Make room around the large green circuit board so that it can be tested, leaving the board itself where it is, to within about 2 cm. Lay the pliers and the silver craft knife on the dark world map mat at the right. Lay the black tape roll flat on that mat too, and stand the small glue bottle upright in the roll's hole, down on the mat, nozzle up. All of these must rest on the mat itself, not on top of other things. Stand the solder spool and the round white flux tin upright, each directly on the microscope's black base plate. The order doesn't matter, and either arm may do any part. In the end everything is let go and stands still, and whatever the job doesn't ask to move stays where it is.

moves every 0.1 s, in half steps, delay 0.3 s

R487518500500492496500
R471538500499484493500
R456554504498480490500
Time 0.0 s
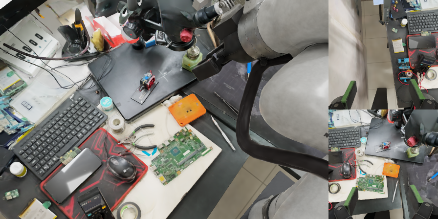C563 R518646350463586534569501572091e616604236 L415648243464588531570503572091e509604126

R455554505498478490500
R458552505498476490500
R458552505500476491500
R457552506500478491500
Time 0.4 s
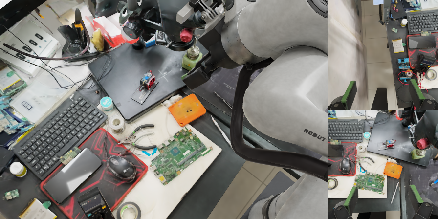C563 R511655350465589528558498581091e614598243 L415648243464588531570503572091e509604126

R456554504499478488500
R456552504499478488491
R455550505498478490491
R457552506500476491493
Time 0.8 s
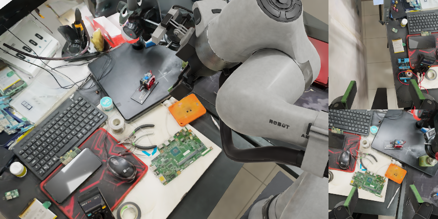C563 R503667350468592521543495590091e608589255 L415648243464588531570503572091e509604126

R458554505498476490500
R456554504498478490500
R455552505498478490500
R454552505498478490500
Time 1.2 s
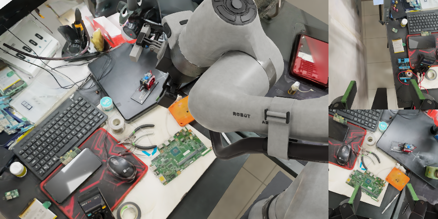C563 R494678351472595515526493596082e598582267 L415648243464588531570503572091e509604126

R456554504498478490500
R456554504498476490494
R456554504498476490494
R454552505498478490495
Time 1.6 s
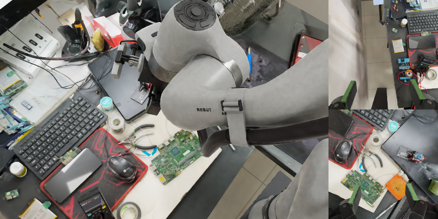C563 R485690351478597509509492599082e584578278 L415648243464588531570503572091e509604126

R454552505498478490500
R456554504498478490500
R456554504498478490500
R456554504498478490494
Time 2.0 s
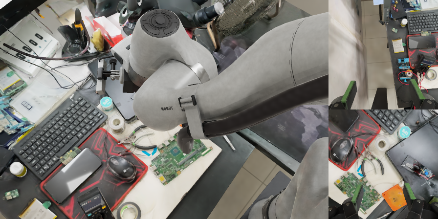C563 R477701351485599505491494599076e568578286 L415648243464588531570503572091e509604126

R454554505498478490494
R472530502498486495500
R477524502500488496500
R480524500498486495500
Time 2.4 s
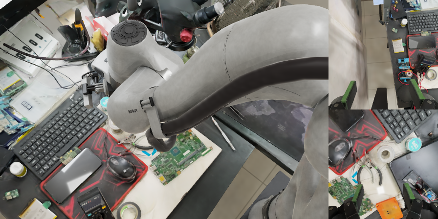C563 R468713352492600502474496597070e553580292 L415648243464588531570503572091e509604126

R473536501499486493500
R474532503498490495500
R481518502499492497500
R487512500499492497500
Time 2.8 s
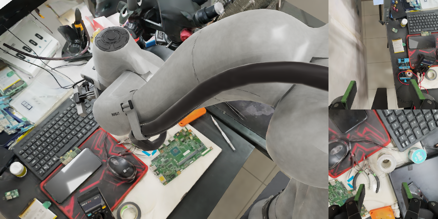C563 R464719352496600501465498594070e544583294 L415648243464588531570503572091e509604126

R487514500499494497500
R491512500499496497500
R491510500499496497500
R491510500499494497500
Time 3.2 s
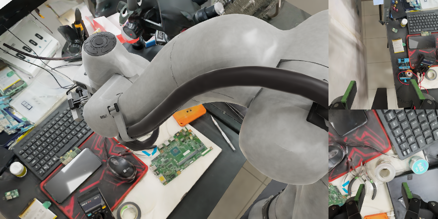C563 R461723352498600500460499592070e538586296 L415648243464588531570503572091e509604126

R490512502499494497500
R492510503
R497504501
hold
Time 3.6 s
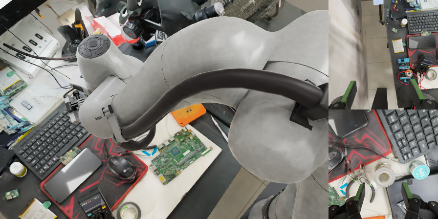C563 R459725352500600500457500590070e536588297 L415648243464588531570503572091e509604126

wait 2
R502516501
R505530503
R503542504
R499538502
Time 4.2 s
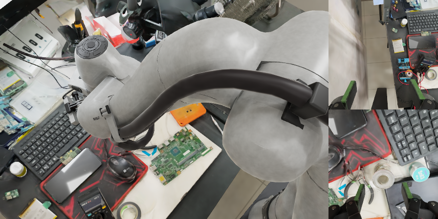C563 R459726352500600499457501590070e534589298 L415648243464588531570503572091e509604126

R496528500
R497524501
R497518501
R497514501
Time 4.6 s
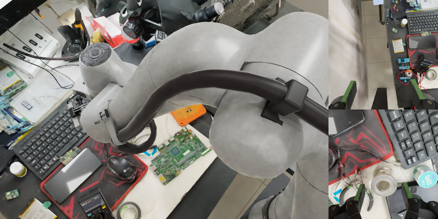C563 R460733353500600499457501590070e531591299 L415648243464588531570503572091e509604126

R497506501502500501460
R497502501500500500460
R497502501500500500460
R498502499500500500460
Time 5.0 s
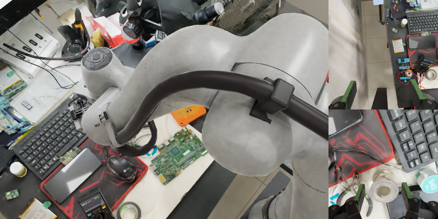C563 R460736353500600500457500590067e529593300 L415648243464588531570503572091e509604126

R500504500500500500460
R500502500500500500460
R500494500500500500460
R500484500
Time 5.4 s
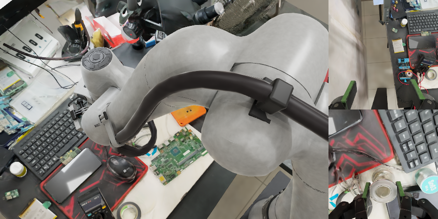C563 R460736353500600500457500590050e529593300 L415648243464588531570503572091e509604126

R500466500
R500450500
R502444501
R503446499
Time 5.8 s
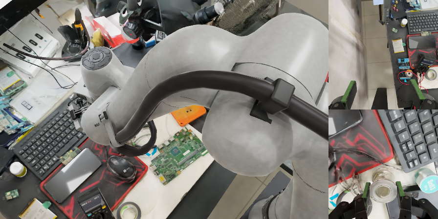C563 R459734353500600500457500590050e530592299 L415648243464588531570503572091e509604126

R503468499
R503486499
hold
hold
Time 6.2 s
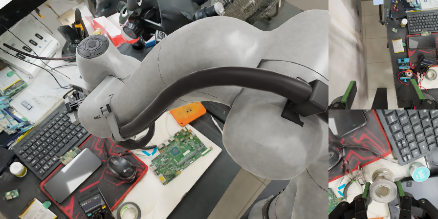C563 R459724353500600499457501590050e535588298 L415648243464588531570503572091e509604126

hold
hold
R501498522502496501490
R501498545500492500490
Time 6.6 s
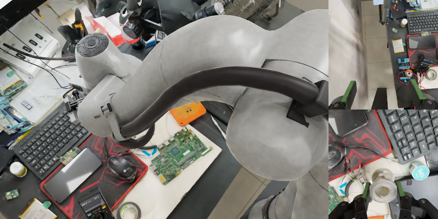C563 R459724352500600499457501590050e536588297 L415648243464588531570503572091e509604126

R501500564500490500490
R498502565498488499490
R496500560498488499490
R498498561498488499490
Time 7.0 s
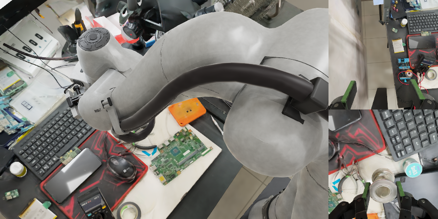C563 R460724361500600500452500588050e535589300 L415648243464588531570503572091e509604126

R498498565497488501490
R497500563497488501490
R498502537498494499490
R496504527500494500490
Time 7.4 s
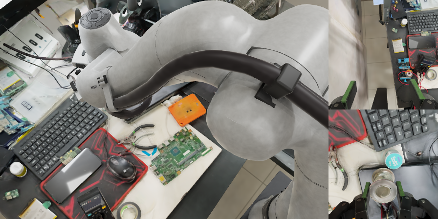C563 R460723374500600501445500583050e532593305 L415648243464588531570503572091e509604126

R496506527500492500490
R500506542499492502490
R501516527
R497518507
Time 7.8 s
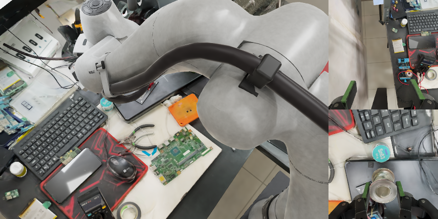C563 R459724382500600501440500580050e530596309 L415648243464588531570503572091e509604126

R496520498
R496516503
R498510504
R496510503
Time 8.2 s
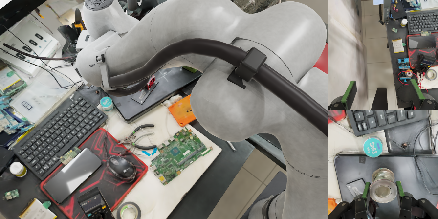C563 R460727385500600500439500579050e529598312 L415648243464588531570503572091e509604126

R497514501
R497518501
R497512501
hold
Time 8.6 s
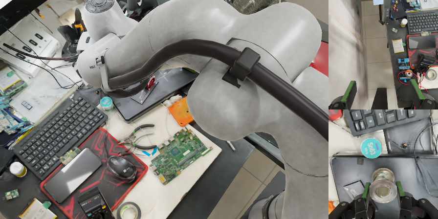C563 R460730386500600500439500579050e528599313 L415648243464588531570503572091e509604126

hold
hold
hold
hold
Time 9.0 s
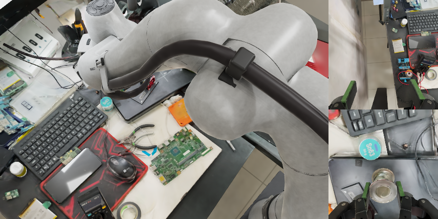C563 R459731386500600500439500579050e527600313 L415648243464588531570503572091e509604126

hold
R500500500500500500522
R500498500500500500522
R500498500500500500522
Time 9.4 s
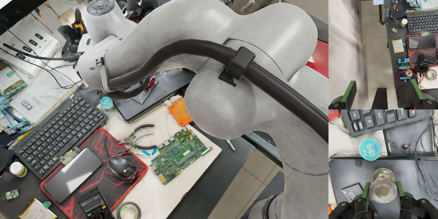C563 R459731386500600500439500579050e527600313 L415648243464588531570503572091e509604126

R501498498500500500516
R486494487501500498508
R468490474
R462488462501504498494
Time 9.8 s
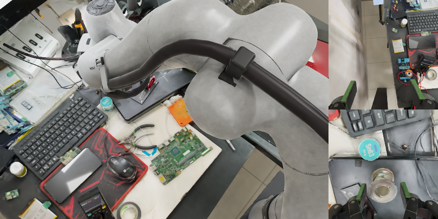C563 R459731386500600500439500579072e527600313 L415648243464588531570503572091e509604126

R474490466500506500494
R485494475500504500495
R491496478500504500494
R492498479501506498494
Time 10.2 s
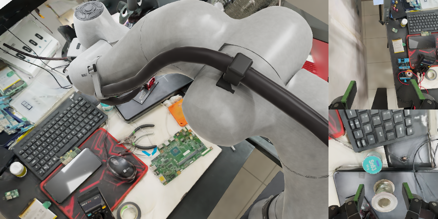C563 R453729379500600500440500580066e525600311 L415648243464588531570503572091e509604126

R496498480501506498494
R496496485
R500498491500504500500
R500500491
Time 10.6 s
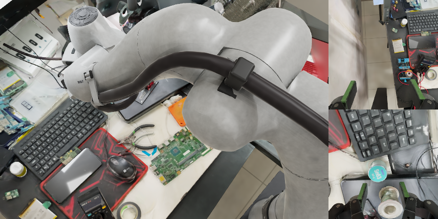C563 R450729375500600499443501582060e525599309 L415648243464588531570503572091e509604126

R499500488502504501500
R496498485503504499500
R498498490
hold
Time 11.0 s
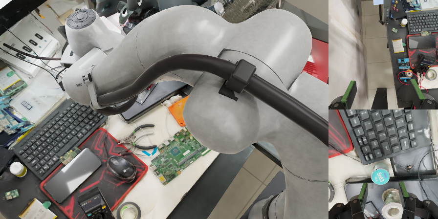C563 R450729373500600499445501583060e525599308 L415648243464588531570503572091e509604126

R504498502
hold
hold
hold
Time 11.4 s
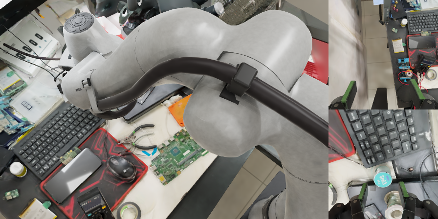C563 R449729372500600500446500584060e525599307 L415648243464588531570503572091e509604126

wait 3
R500516500
R500532500
R497538501
R495534502
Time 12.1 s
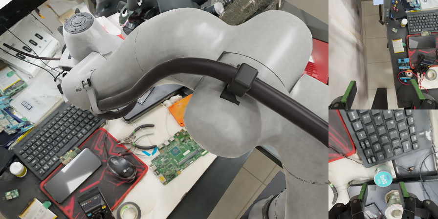C563 R450729372501600500446500584060e524599307 L415648243464588531570503572091e509604126

R495518502
R495514502
R496510500499500502460
R496508500499500502460
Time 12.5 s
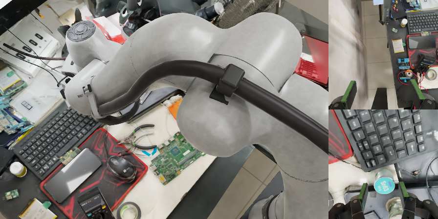C563 R450736372501600501446500584060e523601308 L415648243464588531570503572091e509604126

R496504503499500502460
R497504501499500502460
R496504500499500502460
R496504500499500502461
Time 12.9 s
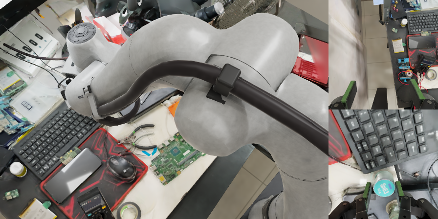C563 R450737372501600500446500584040e522602309 L415648243464588531570503572091e509604126

R497494501499500502461
R497486501
R500468500
R501452498
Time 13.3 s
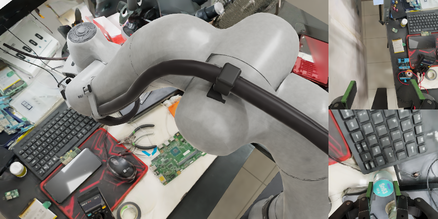C563 R450737372500600500446500584040e523601309 L415648243464588531570503572091e509604126

R504442497
R504444500
R504468500
R504490500
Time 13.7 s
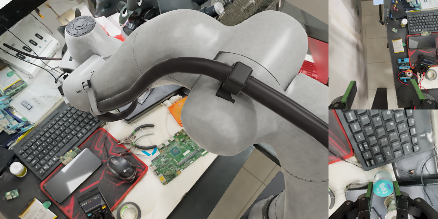C563 R449729372499600500446500584040e525599308 L415648243464588531570503572091e509604126

R504502500
hold
R500496500
hold
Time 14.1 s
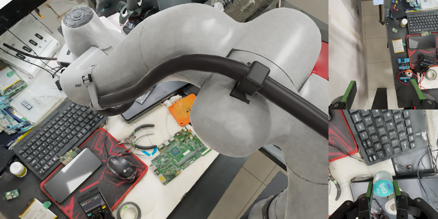C563 R449725372500600500446500584040e527597307 L415648243464588531570503572091e509604126

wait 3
R521492497
R544486492500502500490
R562486490500504500490
R563492488
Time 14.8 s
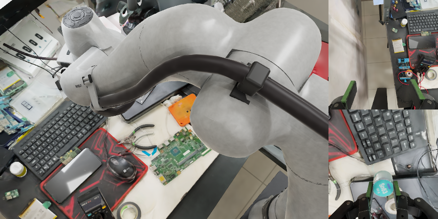C563 R450724372500600500446500584040e529595306 L415648243464588531570503572091e509604126

R538502494
R531508495502502501490
R531514495
R538514494
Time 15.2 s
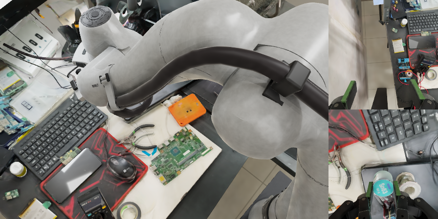C563 R463722369501600500448500585040e535591304 L415648243464588531570503572091e509604126

R521516497
R504520500
R499524502
R499522502
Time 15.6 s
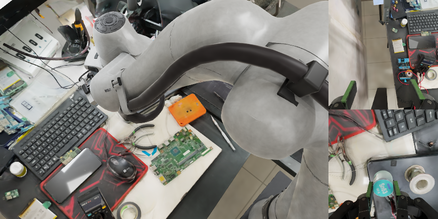C563 R468725368501600500449500586040e537589303 L415648243464588531570503572091e509604126

R499512502
R499512502
R497516501
R497520501
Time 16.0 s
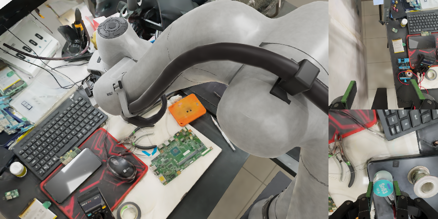C563 R469729368501600501449500586040e535590304 L415648243464588531570503572091e509604126

R496514500
R497506501
hold
hold
